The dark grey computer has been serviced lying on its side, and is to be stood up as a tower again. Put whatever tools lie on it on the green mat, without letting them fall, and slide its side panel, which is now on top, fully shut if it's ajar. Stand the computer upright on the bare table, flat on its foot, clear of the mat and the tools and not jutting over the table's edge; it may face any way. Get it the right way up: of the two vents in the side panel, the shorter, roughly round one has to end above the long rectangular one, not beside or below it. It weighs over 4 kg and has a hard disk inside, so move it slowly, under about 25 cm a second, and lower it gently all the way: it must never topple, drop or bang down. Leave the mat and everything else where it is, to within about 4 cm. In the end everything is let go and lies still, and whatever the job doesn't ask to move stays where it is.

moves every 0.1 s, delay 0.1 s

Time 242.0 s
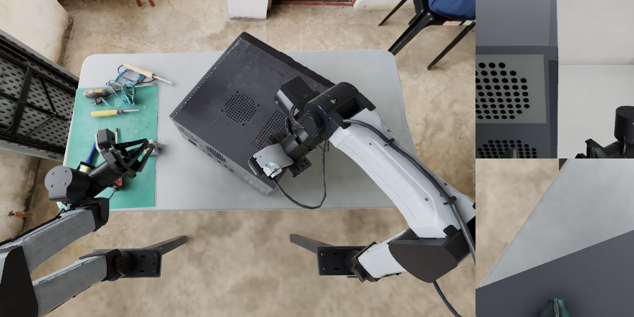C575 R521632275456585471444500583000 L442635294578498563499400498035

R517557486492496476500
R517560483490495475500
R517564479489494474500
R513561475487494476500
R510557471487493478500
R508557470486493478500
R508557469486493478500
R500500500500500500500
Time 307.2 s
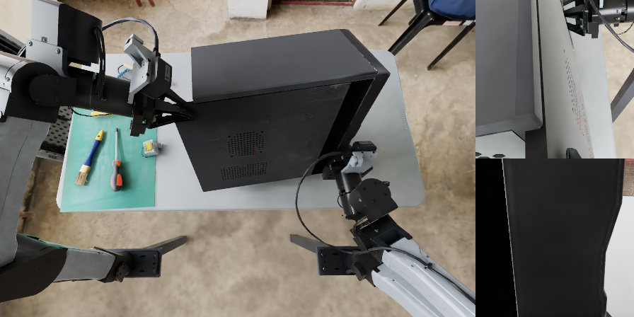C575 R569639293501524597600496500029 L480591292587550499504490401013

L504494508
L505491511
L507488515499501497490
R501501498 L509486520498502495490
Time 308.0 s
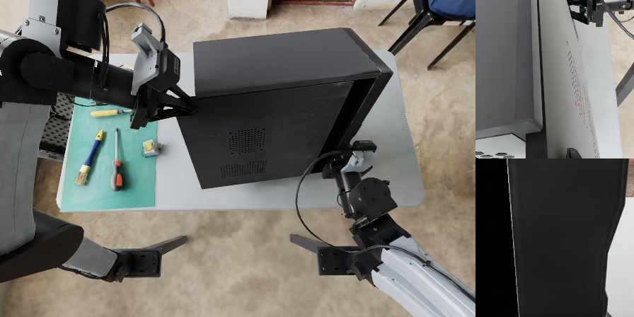C575 R569639294501524597600497500029 L481589294582557499504492400013

R499501497 L510483529498499490490
R499501497 L509483530498499489490
R498502497 L506490523494499490486
R497503498 L502495517488498491485
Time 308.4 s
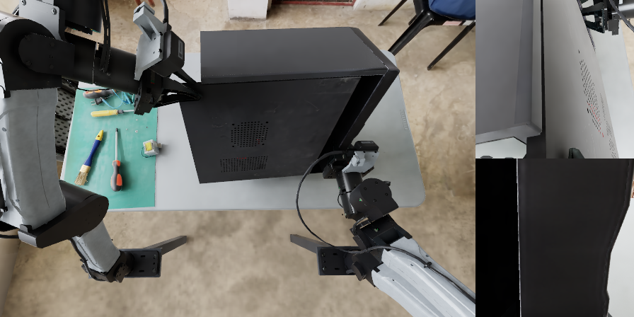C575 R570638293502523597600497498030 L484585299583556503502501400015

R496503499 L503494516487498491485
R496503499 L502495514486498491490
R496503499 L502495514486498491490
R496503500 L502495514486498491490
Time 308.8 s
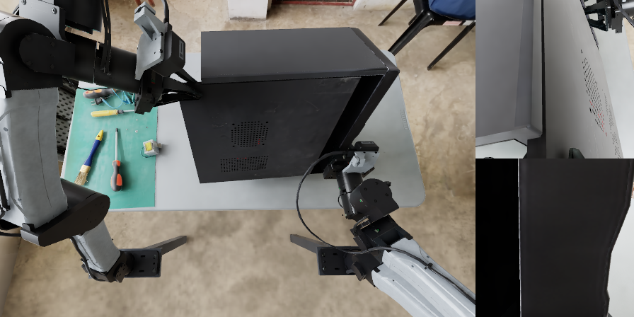C575 R570638293503523597600496498030 L484585299583556503502503400016

R497504499 L502498511486497489490
R497505498498498500490 L502499509485497489490
R497506497498497500490 L502501506484496488490
R498506496498497501490 L502503503484496488490
R497508495498496501490 L503503501484496487490
R500500500500500500490 L500500500500500500487
R500500500500500500490 L500500500500500500487
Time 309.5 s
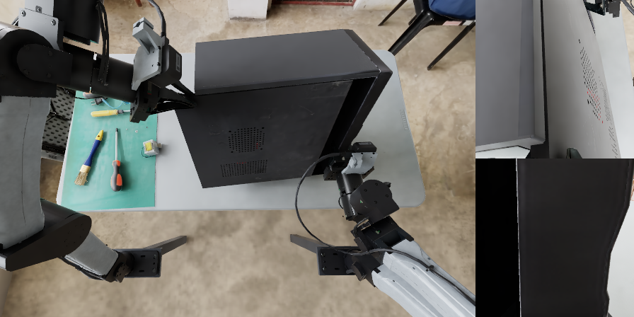C575 R570638292502524597600492500030 L481589297580560503503501400014

L500500502498499499487
L500500502
L501501502497499498490
L500500502497499498490
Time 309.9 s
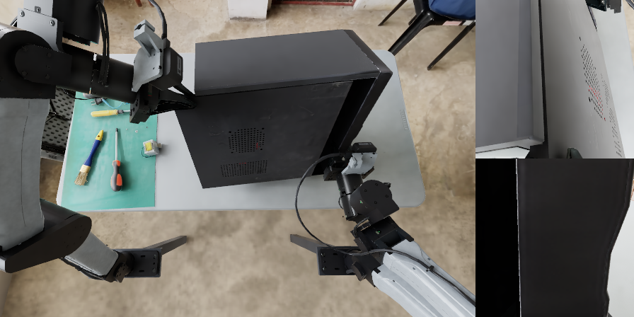C575 R570638292502524597600492500030 L481589296579561504502503400014

L501502502497499498490
L501503501496499498490
L501506500496499498490
L501508500496499498490
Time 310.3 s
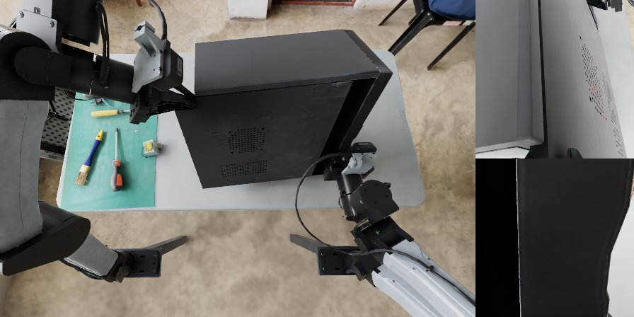C575 R570638292502524597600492500030 L481589296579561504502504400014

L501511500495499498490
L501513500494499498490
L502516501493499498490
L502518501493499499490
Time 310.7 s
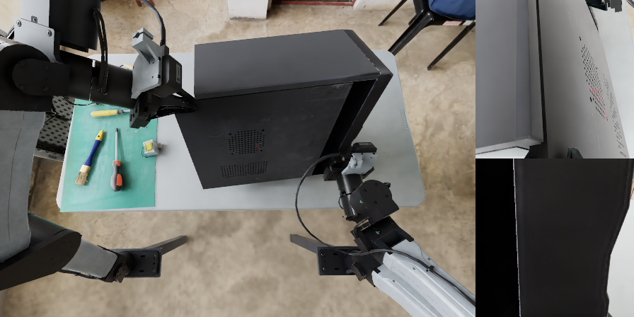C575 R570639292502524597600492500030 L481589295580560506502507400014

L502521502491499499490
L503523503491498499490
L503523505490498500490
L503524506489498500490
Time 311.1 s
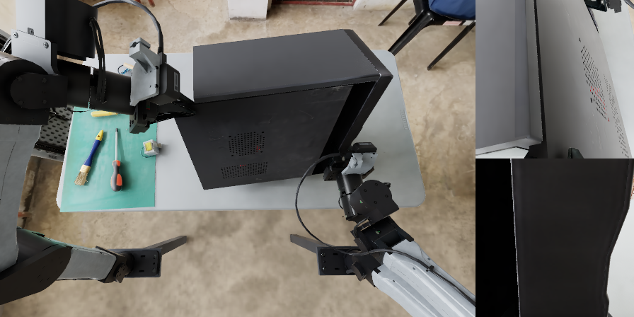C575 R570639292502524597600492500030 L480589293580559508502511401015

L504526507487498500490
L502526507487498501506
L500526508487498501500
L500526508486498501514
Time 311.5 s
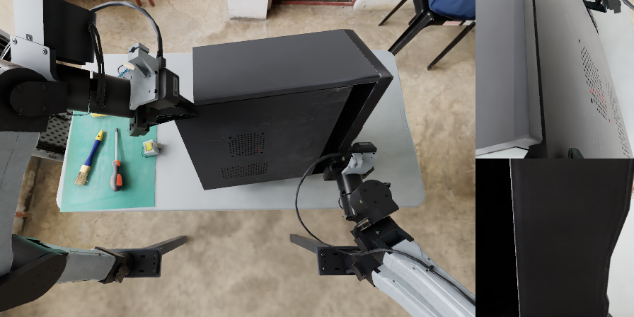C575 R570639292502525597600492499030 L481589292581558509500515401015

R499497501 L499528506481496501500
R499497501 L499545509471492505496
R499497501 L494592534453484518488
R499497501 L494628559440477526493
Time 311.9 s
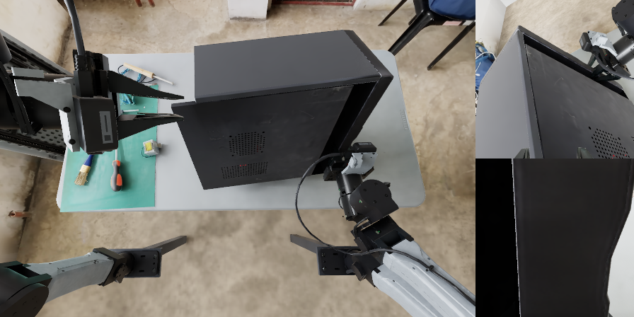C575 R570639292502525597600492500030 L482561278594532510490555417019

R499497500 L494639568435474530500
R499498500 L493633561437475529500
R499498500 L490617550444476528500
R499498500 L489600537451478525505
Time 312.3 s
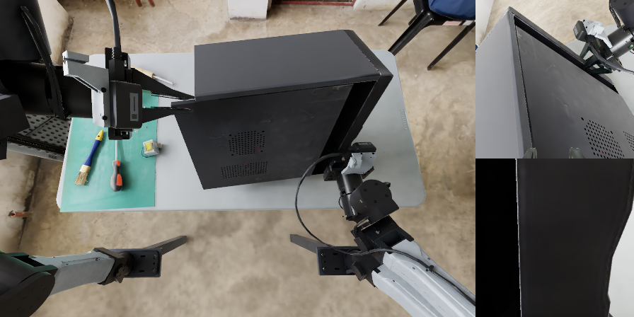C575 R570639292502525597600491500030 L484572286592538507489542410016

R499498500 L491582525458482522505
L492568518464485519500
L492555513470487516500
L492543508477489513500
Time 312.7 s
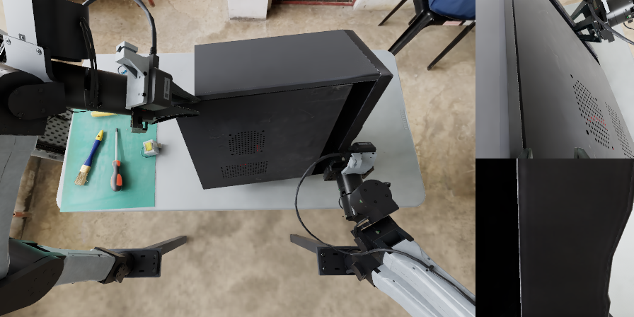C575 R570639292502524597600491500030 L483584291588548505494521402020

L492537507481490512500
L492537507483492512500
L492536507486493512500
L492536506487494512500
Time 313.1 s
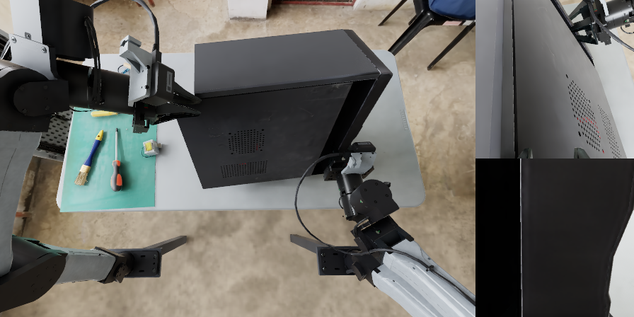C575 R570639292502524597599490500030 L484585291588548504496515401020

L492536506487494512500
L492536506487494512500
L492536506487494512500
L492536506487494512500
L492536506488494512500
L492536506488494512500
L492536506488494512500
L492536506488494512500
L492536506488494512500
L492536506488494512500
L492536506488494512500
L492536506488494512500
L492536506488494512500
L492536506488494512500
L492536506488494512500
L492536506488494512500
L500500500500500500500
hold
L499502500
L499503500
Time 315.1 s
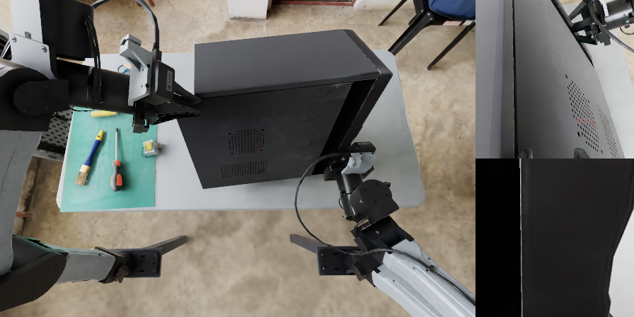C575 R570639292502524597599490500030 L484585291588548504497514401020

L493501500499499501517
L488499500499499501517
L485499502497498500510
L483497505496497499500
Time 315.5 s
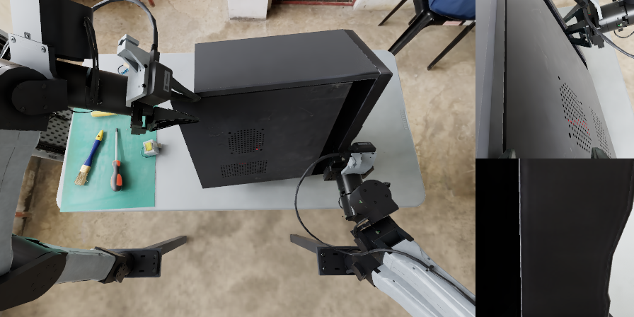C575 R570639292502524597600490500030 L483584291588547502496511401036

L487498506491496496500
L494497501486498492500
L499494497482498488500
L501493497479498486500
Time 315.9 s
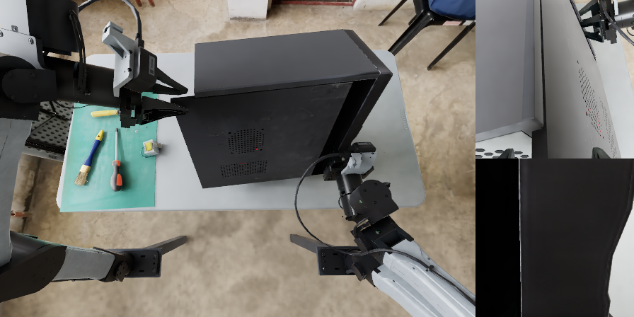C575 R570639292502524597600490500030 L478586295589546505504503400037

L501490498479498485500
L501485498480498483500
L501485498480498483500
L501483497481498483500
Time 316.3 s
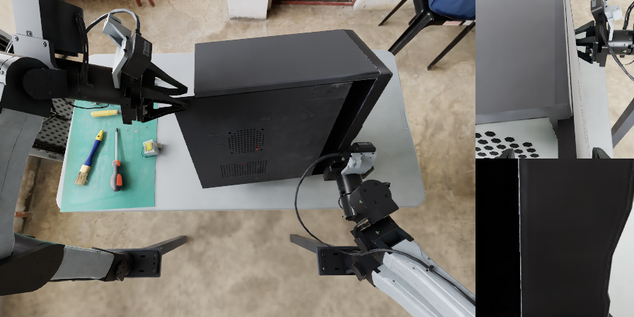C575 R570639292502524597600491500030 L477588298593537501509479403037

L501477492489499487500
L500476492497500491500
L500477492502501493500
L499480491503501495500
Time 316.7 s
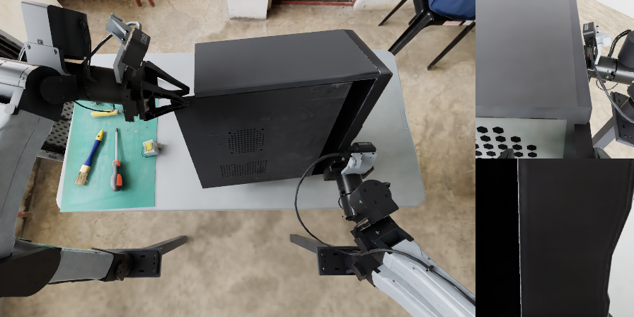C575 R570639292502524597600491500030 L478588300596528499510463408037

L499482490504501496500
L499483490504502497500
L499485490504502497500
L500490491502502498500
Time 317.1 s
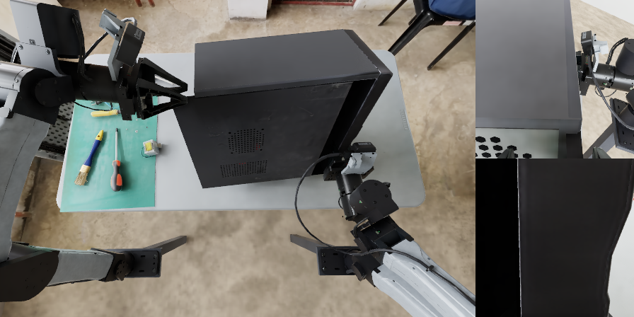C575 R570639292502524597600491500030 L477585299597525500510464407037

L500494494
L500498497
hold
hold
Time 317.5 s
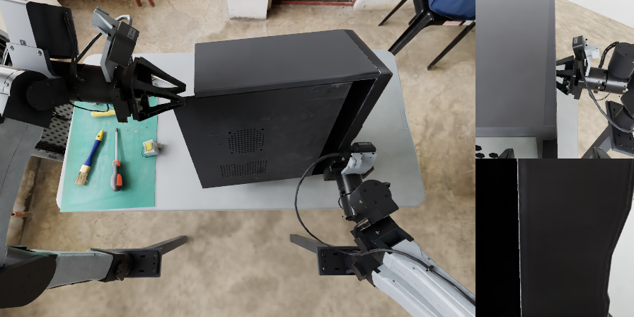C575 R570639292502524597600491500030 L477583297597524499508466406037

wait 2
L501510498
L502518496
L503524494
L504522494
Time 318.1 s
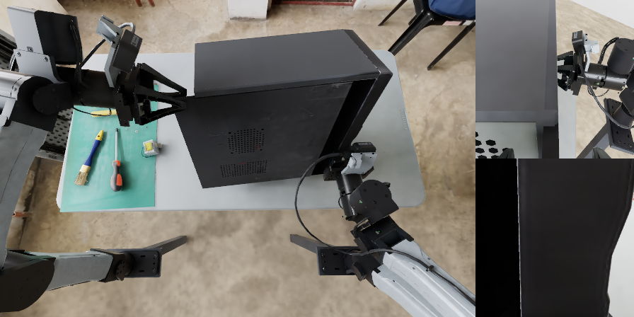C575 R570639292502524597600491500030 L477587296597524499508463407037

L504514497503500500500
L505510498503500500500
L506508499503500500500
L507510497
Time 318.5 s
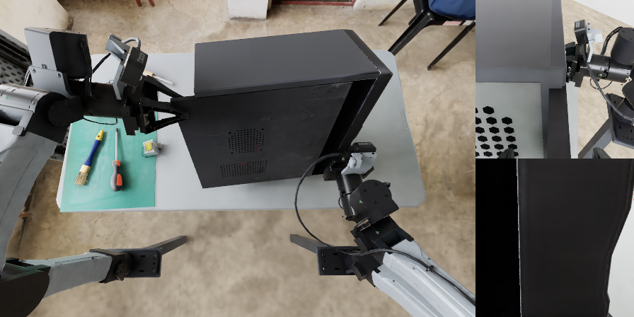C575 R570638292502524597600491500030 L477592295597524499508464407037

L506509498
L507508498
L507508499
L508509498
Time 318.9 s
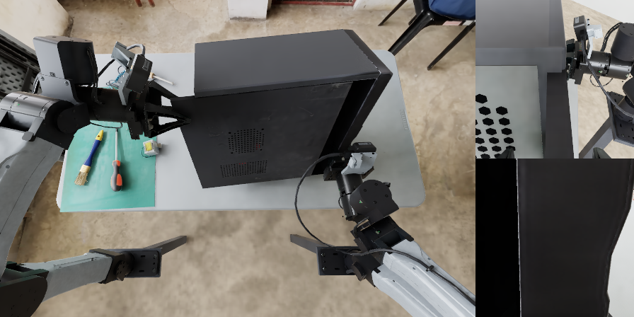C575 R570638292502524597600491500030 L478594294597523498507465407037

L507508500
L506506501
L504504502
L504503501
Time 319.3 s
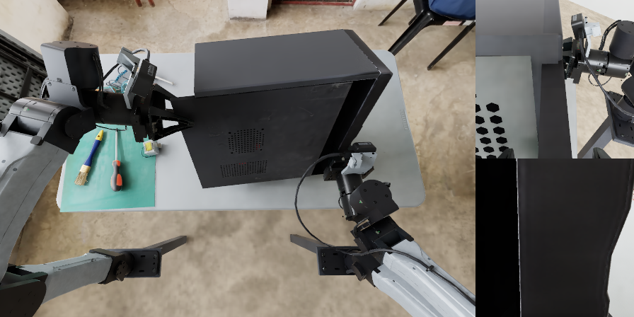C575 R570638292502524597600491500030 L479596293597523497506465407037

L503504501
L503504501
L503503501
L502502502
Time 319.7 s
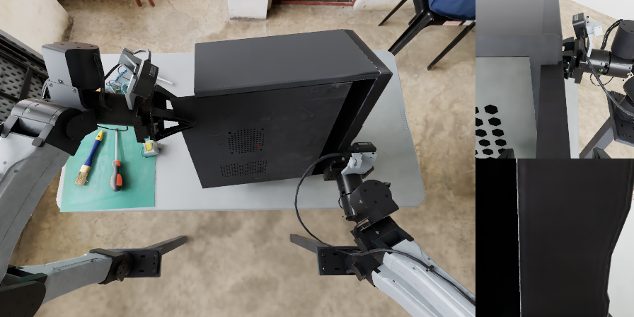C575 R570638292502524597600491500030 L479596293597523498507465406037

hold
hold
hold
hold
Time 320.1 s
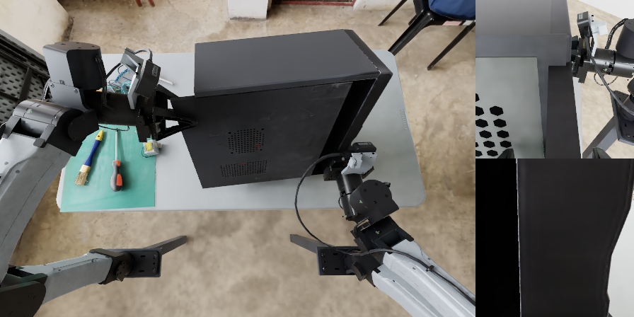C575 R570638292502524597600491500030 L480597294597524499508466406037

L500500499500500500463
L500500499500500500463
L500500499500500499484
L499502502500499500495
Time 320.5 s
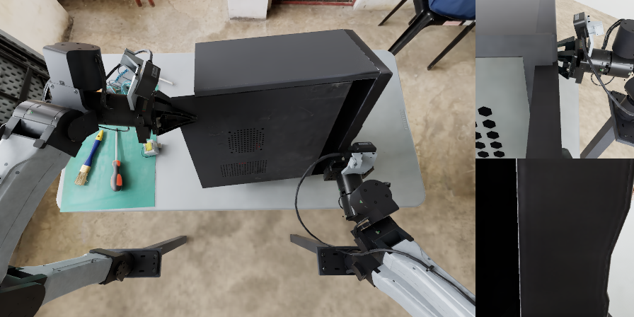C575 R570638292502524597600491500030 L480596293597524498507466406006

L499502502500499500495
L499502502500499501495
L499501502
L499501502
L499501502
L499501502
hold
R501501499 L500501499
R501502498499499500490 L500501496501500500495
R501503497 L501502494
R501504496 L501503492503499501495
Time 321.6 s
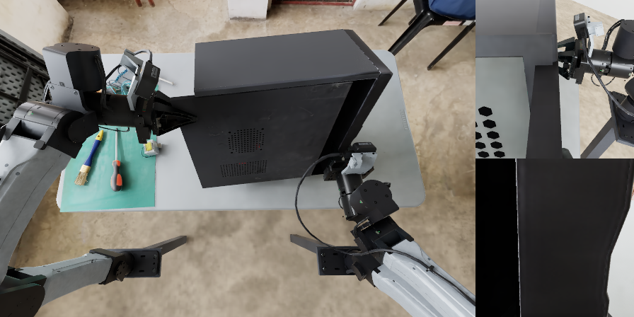C575 R570639292502524597600492500029 L480596293597523499507466406006

R501505495499499500490 L501503491503499501495
R501505495 L501503490503499501495
R501505495499499499490 L501503490503499501495
R501506495 L501504489503499501495
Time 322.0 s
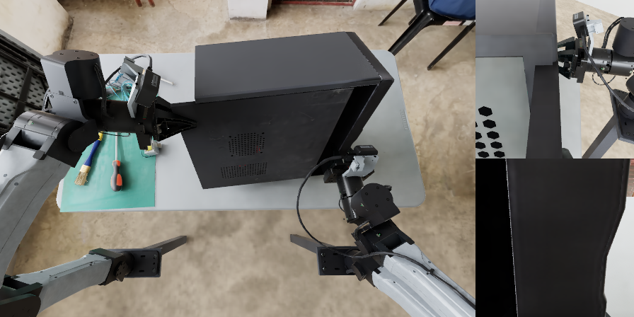C575 R570639291500524597600496501028 L480597290597524500507469405006

R501506495499498498490 L501504489504499501495
R501507495499498497490 L501504489504499501495
R501507495499498497490 L501504489504499501495
R501507495499498496490 L501504489504499501495
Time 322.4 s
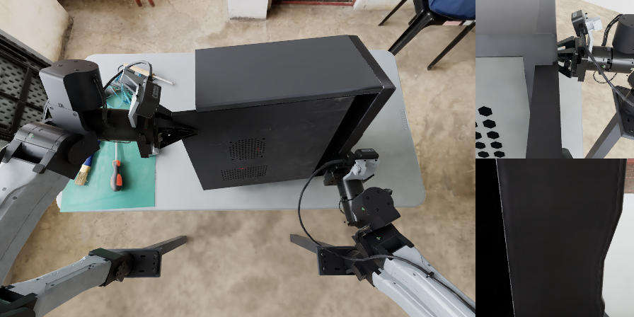C575 R570640289499523597600498502027 L481598286597524501507473404006

R501508495499498497490 L501504488504499501495
R502508495499499497490 L501505488504499501495
R502509495499499497490 L502505488504499501495
R502509495499499497490 L501505488504499501495
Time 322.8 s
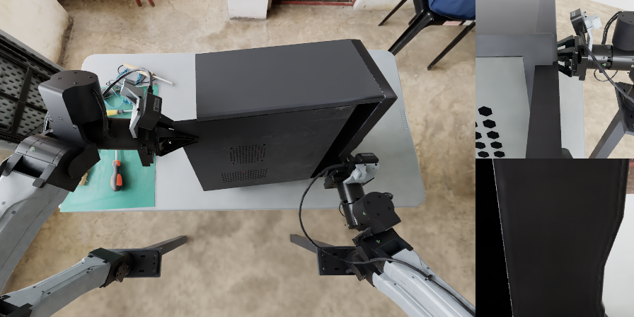C575 R570642287497521598600499504027 L481599283597524502508478403006

R502509495 L502505489504499501495
R502509496499500498490 L502505489504499501495
R502509496 L501505489503499501495
R502510496498500498490 L501505489503500501495
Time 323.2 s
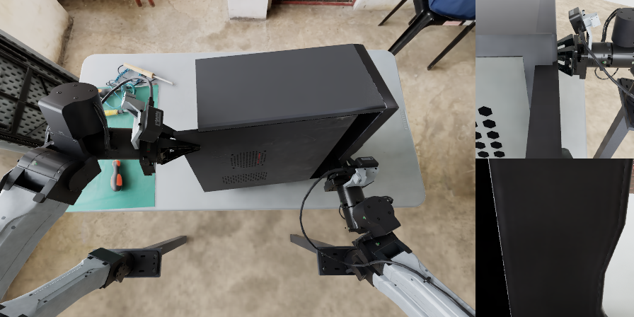C575 R570643286496520598600499505026 L482600279597525503508482402006

R502510496498499499490 L501505490503500501495
R501510495 L501505490503500501495
R501510496 L501505490503499501495
R501511496 L501505490503499501495
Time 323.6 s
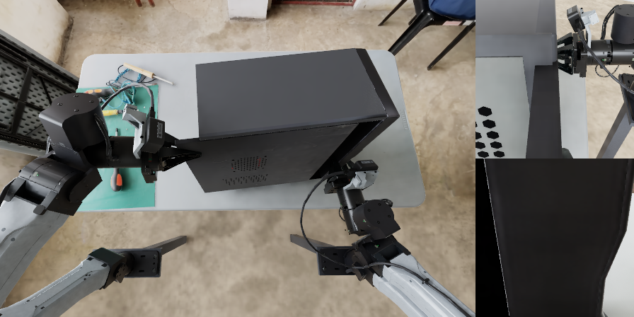C575 R571644285495519598600499506026 L482601276597525504508486401006

R501509497 L501504494
R501509497497500500490 L501503495502499500495
R501509497497500500490 L501504495
R501510497497499500490 L501504494502500500495
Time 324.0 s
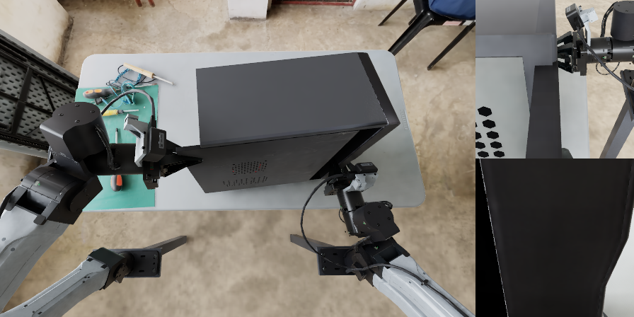C575 R571646284494519598600499506026 L482603273596526505508490401006

R501510497496499500490 L501504495
R501509498496500500490 L500502497
R501508499496500500490 L500502499
R501507500497500500490
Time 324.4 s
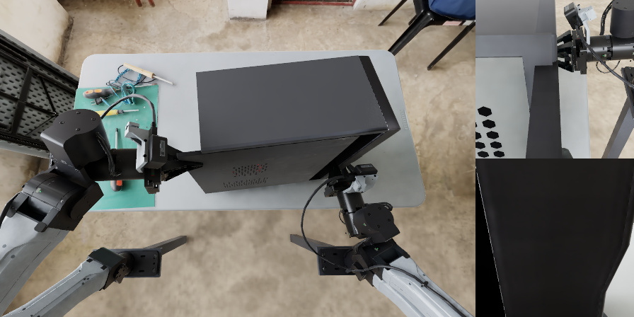C575 R571646283493519598600500507026 L483603272596526506508492401006

R501507500497500500490
R501507500497500500490
R501507500497500500490
R501507500497500500490
R501507500497500500490
R500507499497500500490
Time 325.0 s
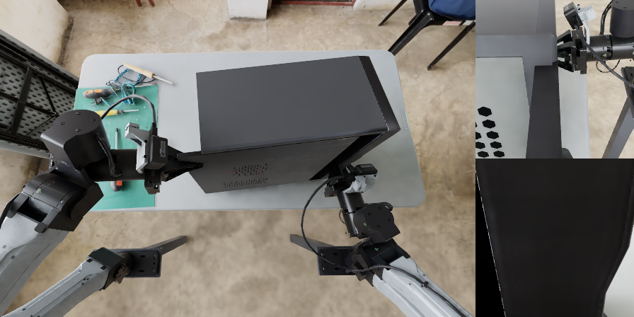C575 R571646283493519598600500507026 L483603271596526506508492401006

R501507499497500500490
R501507499497500500490
R500507499497500500490
R500507499497500500490
R501507499496500500490 L501502499500500500495
R501508498495500500490 L501502497
R501509497495500500490 L501503496501499501495
R501510497495501500490 L501503496501499501495
R501510497495501500490 L500504496502499501495
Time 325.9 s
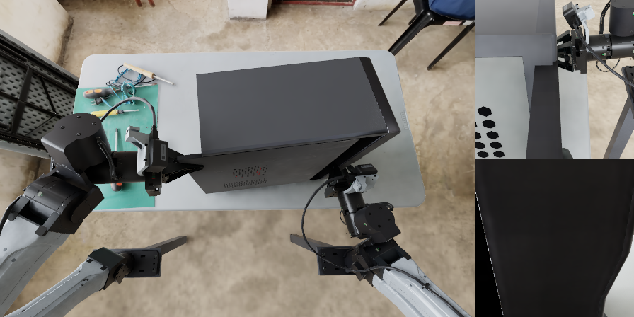C575 R571647283492520598600500508026 L483604270596526506508493401006

R501511497494501500490 L500504495
R501512496494501500490 L500504494502499501495
R501512496494501500490 L500504494
R501512496494502500490 L500504494502499501495
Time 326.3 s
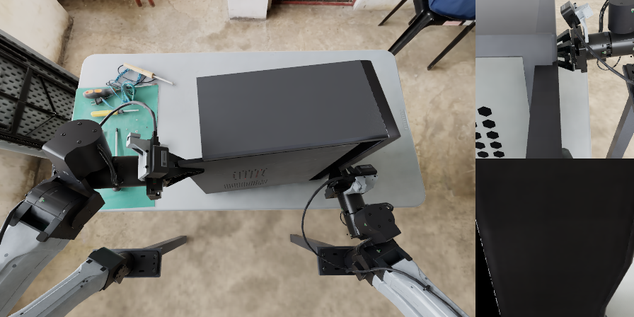C575 R571647282492522597600500508026 L483605269596526507508496400006

R501512496494502500490 L500504494
R501513496494502500490 L500504494502500501495
R501513496494502500490 L500504495
R501513496494502500490 L500504495502500501495
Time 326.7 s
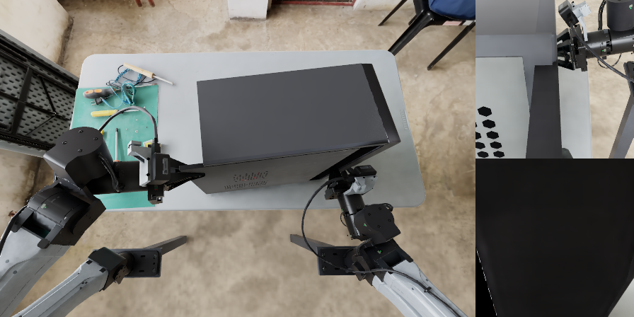C575 R571648281492523597600500508026 L483606267596526508508498400006

R501512496493501500490 L500504495
R501512496494501500490 L500503497
R501511497494501500490 L500503498
R501510498494502500490 L500501500
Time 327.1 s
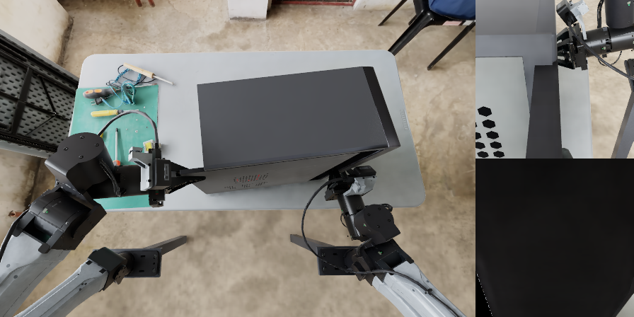C575 R571649281492525597600500508026 L484607265596526508508500400006

R501510498495502500490
R501510498495502500490
R501508498496502500490
R501507498496502500490
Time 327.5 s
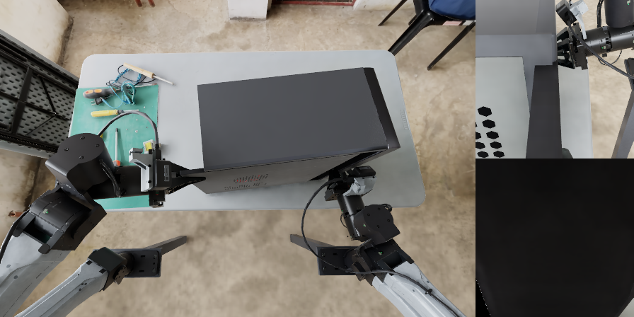C575 R571649281492525596600500508026 L483607265596526508508501400006

R501506499496501500490
R501506499497501500490
R501506499
R501506499
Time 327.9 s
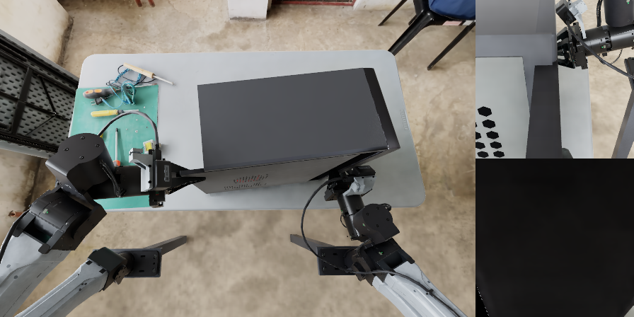C575 R571649281493526596600500508026 L483607265596526508508501400006

R501506499
R501506499
R501506499
R501506499
R501506499
R501506499
R501505499
R501505499
R501504499498501500507
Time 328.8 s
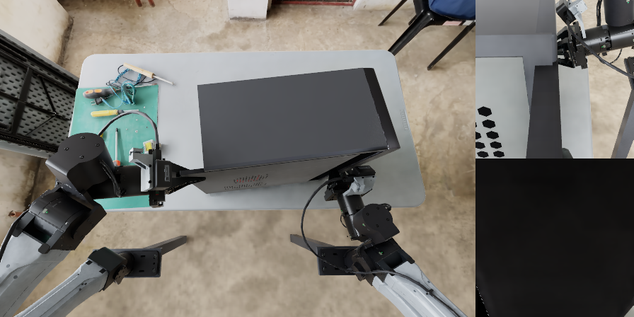C575 R571649281493526596600500507026 L483607265596527508508501400006

R501504499
R501503499498501500514
R501503499
R500502498
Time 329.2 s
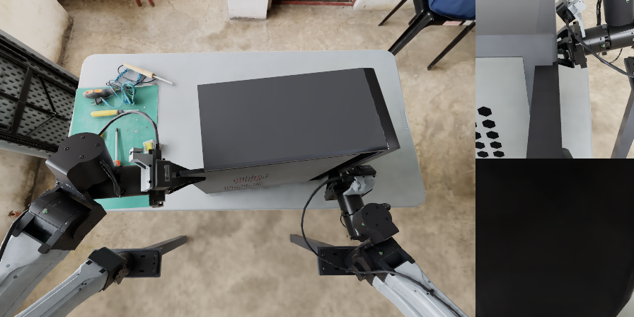C575 R572649281496527596600500504034 L483607265596527508508501400006

R495501498499496499491
R495501498499495499500
R496501498500496498504
R498501498500497498511
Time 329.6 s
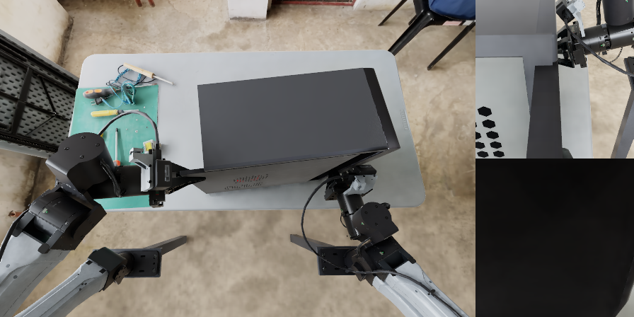C575 R572649281496529596600501504033 L483607265596527508508501400006

R497501499500496498508
R494500499500494499500
R493501499500494499500
R493501499500494499500
